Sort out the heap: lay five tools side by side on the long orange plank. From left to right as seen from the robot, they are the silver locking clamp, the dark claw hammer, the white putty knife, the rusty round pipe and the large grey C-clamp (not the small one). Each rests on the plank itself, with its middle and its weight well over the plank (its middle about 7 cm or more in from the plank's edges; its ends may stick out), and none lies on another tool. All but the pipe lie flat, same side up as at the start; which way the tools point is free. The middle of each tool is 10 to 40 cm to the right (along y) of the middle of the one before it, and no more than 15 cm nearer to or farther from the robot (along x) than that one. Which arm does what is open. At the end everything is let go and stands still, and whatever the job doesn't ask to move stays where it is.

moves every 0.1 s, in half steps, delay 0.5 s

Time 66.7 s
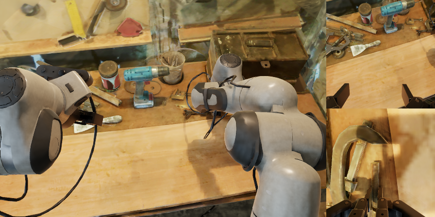C553 R551761440499599514503514401014e557633328 L445671367509589545598499482088e437622218

R501418477
R500448484
R499480494
R497502505
R497498507
R499486506
R499486504
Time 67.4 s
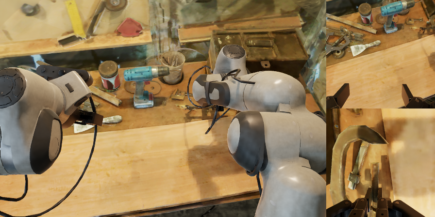C553 R551747436500599513503513401014e557626324 L445671367509589545598499482088e437622218

R498494500
hold
hold
hold
hold
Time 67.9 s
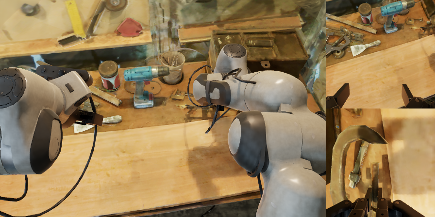C553 R551747436500599514503514401014e557625323 L445671367509589545598499482088e437622218

hold
R511490483500488500490
R521482465500474500490
R528478453500462500490
R526480453500452500490
R521490456500448500490
R523492456500450502490
R524494453498450502490
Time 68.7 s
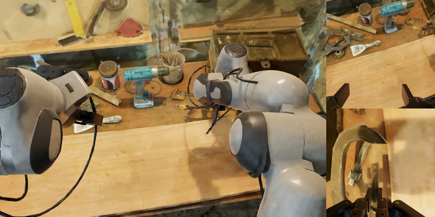C553 R554745432498599514517514402014e559622320 L445671367509589545598499482088e437622218

R522494454498450500490
R520496454500450500490
R520496454500450500490
R524498453500450502490
R524498453498448502490
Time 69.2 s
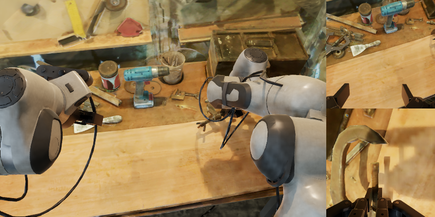C553 R561742421492599511560514421014e566617312 L445671367509589545598499482088e437622218

R522498454498448502490
R522496452498450500490
R522500454500450500490
R522506454500450500490
R521518458500450500490
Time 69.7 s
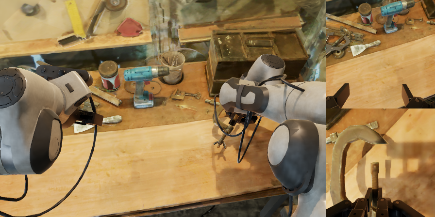C553 R566742411488599507588514455014e570614307 L445671367509589545598499482088e437622218

R520526463500450500490
R513540475498468500490
R509550484498486500490
R503544497
R502532500
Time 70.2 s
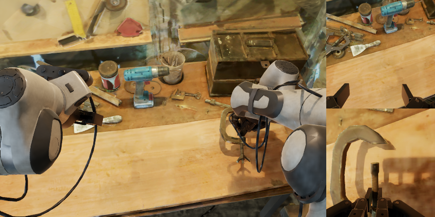C553 R573744400486599500599514501014e574613303 L445671367509589545598499482088e437622218

R500516500
R500514500
R500510500500500498519
R502508500500500498519
R502504500500500498519
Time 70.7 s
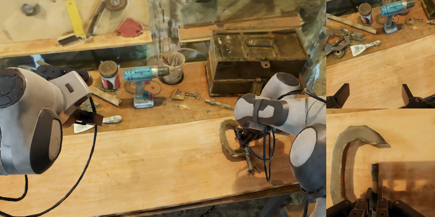C553 R575754396485599498597515517014e578615304 L445671367509589545598499482088e437622218

R501504494498500498511
R499506494
R501506494
R499504496
hold
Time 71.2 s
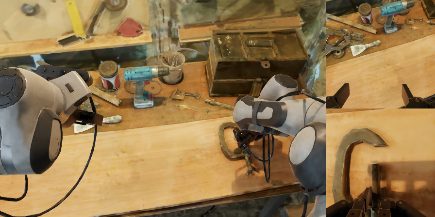C553 R575755397486599499598514517030e579616305 L445671367509589545598499482088e437622218

hold
hold
hold
R504480501 L482520519497514505500
R506460501 L463540535495528507500
